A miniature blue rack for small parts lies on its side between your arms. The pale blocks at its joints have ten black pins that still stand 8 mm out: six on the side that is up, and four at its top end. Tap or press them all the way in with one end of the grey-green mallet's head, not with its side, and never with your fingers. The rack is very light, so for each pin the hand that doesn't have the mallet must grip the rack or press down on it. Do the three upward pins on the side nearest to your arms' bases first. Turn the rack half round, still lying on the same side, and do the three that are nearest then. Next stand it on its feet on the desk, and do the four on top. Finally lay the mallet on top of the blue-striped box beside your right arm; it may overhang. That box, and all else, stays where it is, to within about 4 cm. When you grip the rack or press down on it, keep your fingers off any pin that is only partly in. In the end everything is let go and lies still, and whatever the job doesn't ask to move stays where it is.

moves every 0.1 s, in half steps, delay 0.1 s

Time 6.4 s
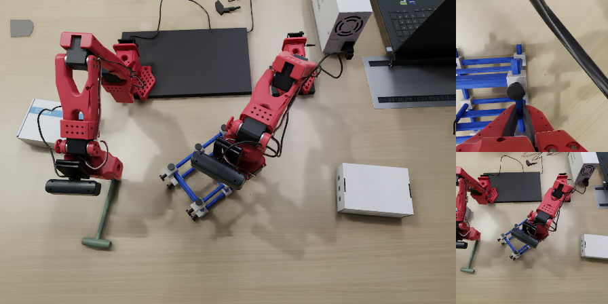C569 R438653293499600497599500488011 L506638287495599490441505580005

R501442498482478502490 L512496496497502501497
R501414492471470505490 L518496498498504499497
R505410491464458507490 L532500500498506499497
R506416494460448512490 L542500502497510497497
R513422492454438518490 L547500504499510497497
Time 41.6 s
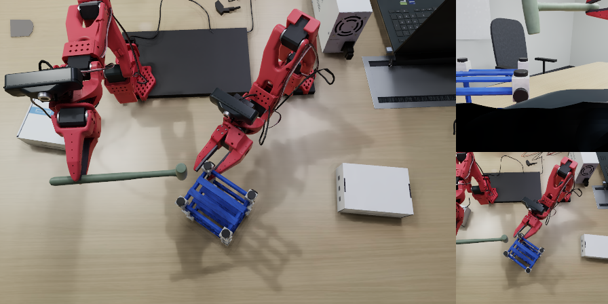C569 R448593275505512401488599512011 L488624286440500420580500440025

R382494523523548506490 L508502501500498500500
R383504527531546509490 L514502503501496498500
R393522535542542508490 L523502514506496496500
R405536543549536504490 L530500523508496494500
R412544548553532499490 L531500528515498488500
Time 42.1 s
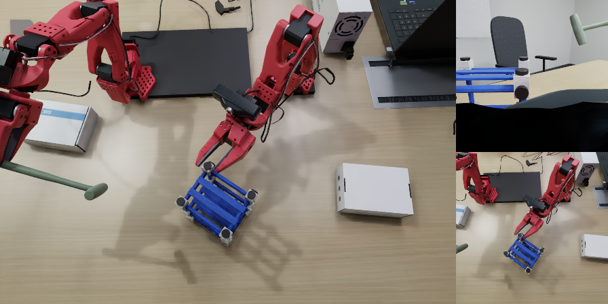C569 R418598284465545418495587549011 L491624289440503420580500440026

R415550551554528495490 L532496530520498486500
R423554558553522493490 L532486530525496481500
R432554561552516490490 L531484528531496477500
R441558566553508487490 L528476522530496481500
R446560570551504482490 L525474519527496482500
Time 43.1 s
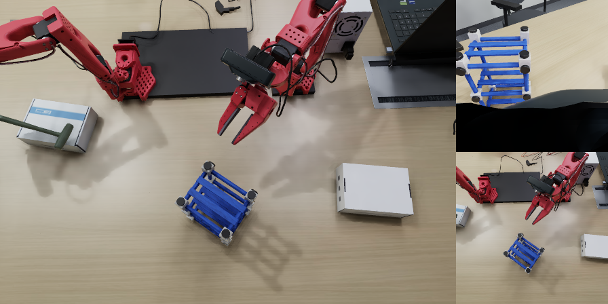C569 R386633319486599493520510597011 L500619301447548430580499440026

R484552539512494479490 L506494496
R492538518506494487490 L506494494
R497530508503498491490 L506494496
R498516499 L503496497
R499512497 L503496497
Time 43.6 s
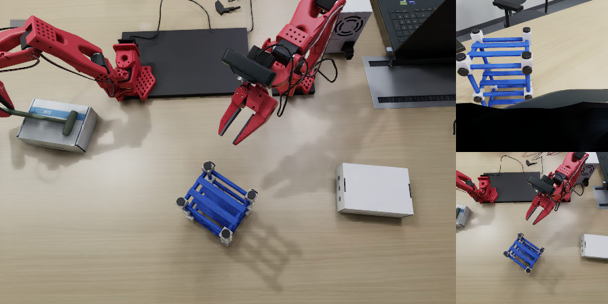C569 R384642324499600499520501598011 L500619300448547429580499441026

R497506497
R499506497
R497504497
R497504497
R497502497
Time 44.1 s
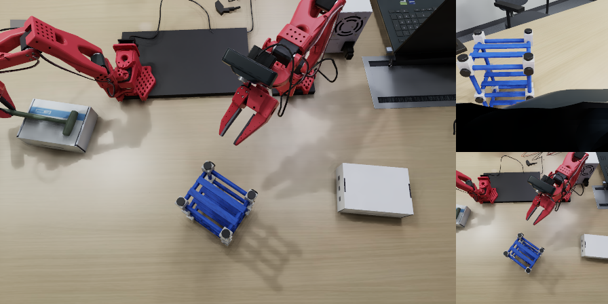C569 R384642324499600499520501598011 L500619300448547429581499441026

R497502497
hold
hold
hold
R498500499500500500520
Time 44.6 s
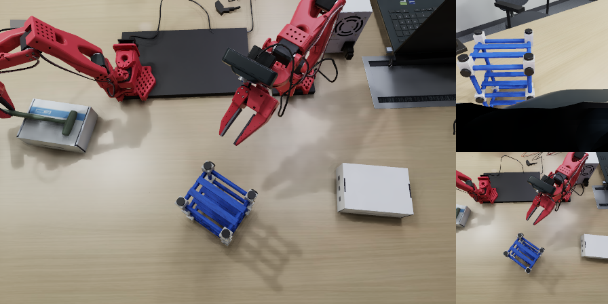C569 R384643324498600499519501598011 L500619300448547429581499441026

R500500500501500498520
R501494504501500498516
R502490507501502498500
R501470503498502506500
R501452503497502509500
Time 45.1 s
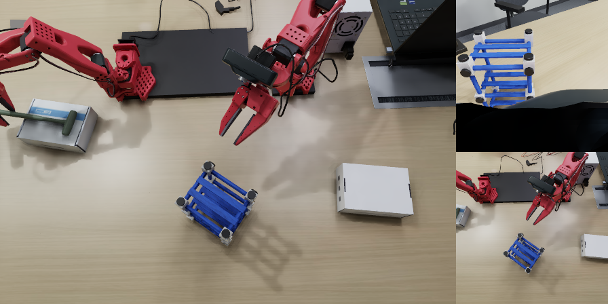C569 R384642324498600499518501598030 L500619300448547428581499441026

R505440485494494517500
R511442468493486521500
R514452465493484521500
R511466474492488516500
R508484488497494508500
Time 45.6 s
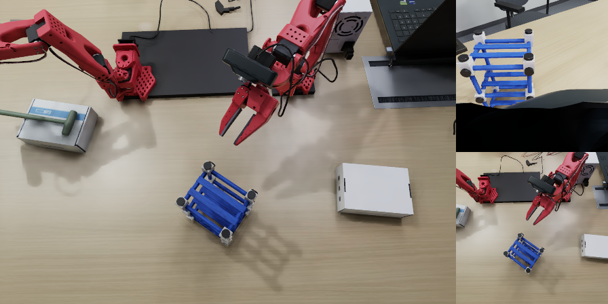C569 R386629319482598492509510599030 L500619300448547428581499441026

R504494495
hold
R503496499
R503496499
R501496498
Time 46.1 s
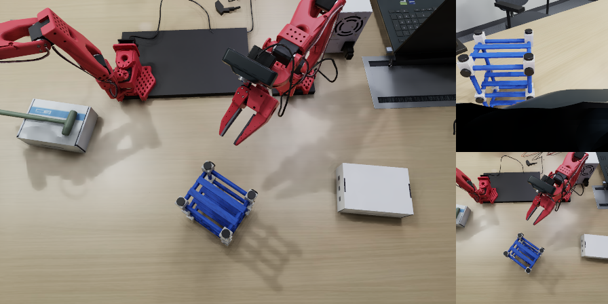C569 R386628318480598491508511599030 L500619300448547428581499441026

hold
hold
hold
hold
hold
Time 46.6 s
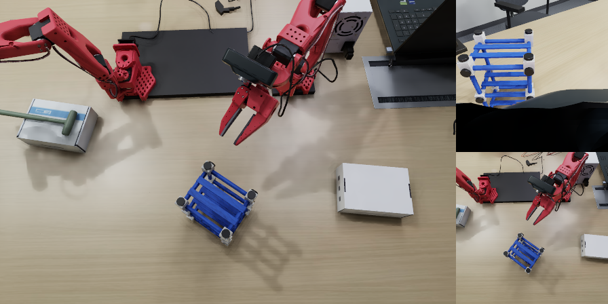C569 R386628318480598491507511599030 L500619300448547428581499441026

hold
hold
hold
hold
hold
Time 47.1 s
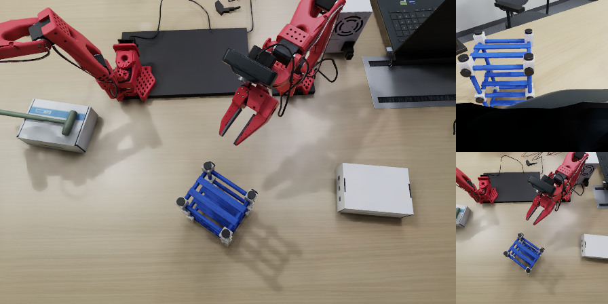C569 R386628318480598491507511599030 L500619300448547428581499441026

hold
hold
hold
hold
hold
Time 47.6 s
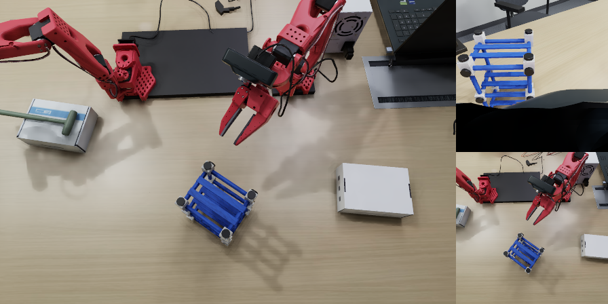C569 R386628318480598491507511599030 L500619300448547428581499441026

done
